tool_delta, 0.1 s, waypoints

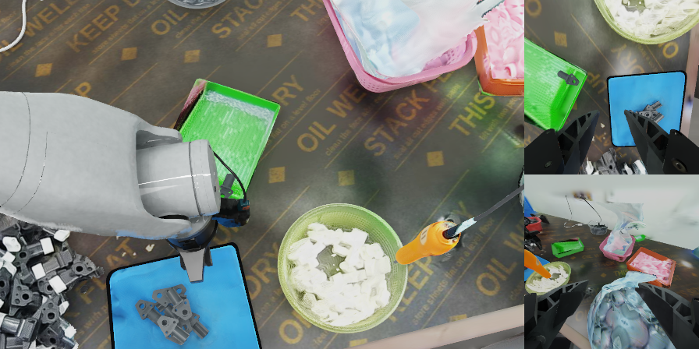R 470 526 210, -47 58 67, 81 -3 59, 79. L -94 728 182, 1 100 1, 15 1 -99, 39. Camera 824, 0 93 37, 100 0 0

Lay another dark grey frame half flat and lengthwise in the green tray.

L447608525497499585501
